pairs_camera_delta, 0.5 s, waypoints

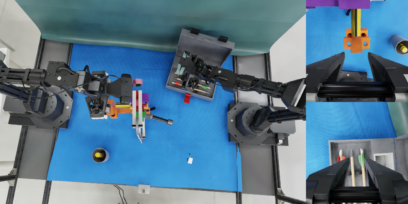R 130 -132 984, -49 -14 86, 35 -93 5, 24. L -160 -2 761, 13 25 96, 3 97 -25, 37. Camera 1047, 1 -25 -97

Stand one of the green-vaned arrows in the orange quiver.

R: position x=+32 y=+11 z=+34 rotation rx=-9.4 ry=+9.2 rz=-2.4 grip=-1 | L: position x=+0 y=-3 z=-10 rotation rx=+0.0 ry=+0.9 rz=-0.2 grip=+1
